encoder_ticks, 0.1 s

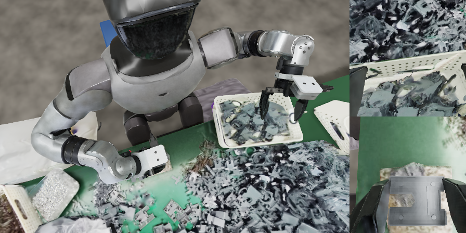R joints -21 -54 33 -43 11 53 54, 159 -64 55, -2 57 -82, 100 1 -2, 44. L joints 17 40 69 -48 -15 75 -80, 169 271 175, 74 -33 -58, -38 -93 4, 81. Camera 211 -34 668, -26 9 -96, 32 95 0
1812,1432,2421,1562,2174,2646,2663,44,2237,2508,2831,1505,1875,2901,1133,81

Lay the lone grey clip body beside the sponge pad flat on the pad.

1854,1417,2369,1546,2193,2660,2648,0,2237,2508,2831,1505,1875,2901,1133,81
